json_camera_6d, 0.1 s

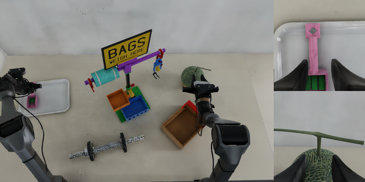R 296 -66 1024, 1 -81 58, 100 1 -1, 34. L -548 -7 1088, -3 11 99, 99 -13 4, 32. Camera 1046, 0 -43 -90
{"right": {"position": [0.296, -0.066, 1.024], "rotation": [-0.002, -0.584, -0.812, 1.000, 0.008, -0.008], "gripper": 0.034}, "left": {"position": [-0.548, -0.007, 1.088], "rotation": [-0.132, -0.986, 0.102, 0.991, -0.128, 0.039], "gripper": 0.032}}

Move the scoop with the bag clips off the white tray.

{"right": {"position": [0.296, -0.066, 1.024], "rotation": [-0.001, -0.583, -0.812, 1.000, 0.007, -0.007], "gripper": 0.034}, "left": {"position": [-0.555, -0.008, 1.084], "rotation": [-0.142, -0.986, 0.091, 0.989, -0.137, 0.056], "gripper": 0.032}}
